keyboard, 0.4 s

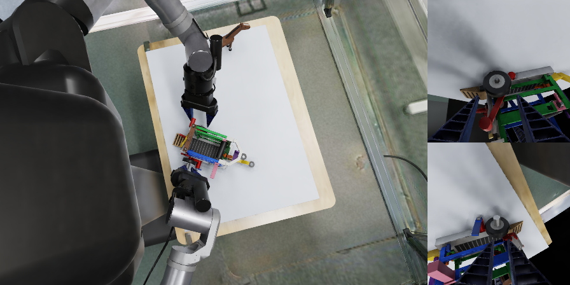R -86 914 65, -16 90 41, -90 -30 32, 23. L -48 932 231, 1 87 -50, 92 -20 -33, 60. Camera 995, 0 99 17, 100 0 0

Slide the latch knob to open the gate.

R> x1 L> r10 w3
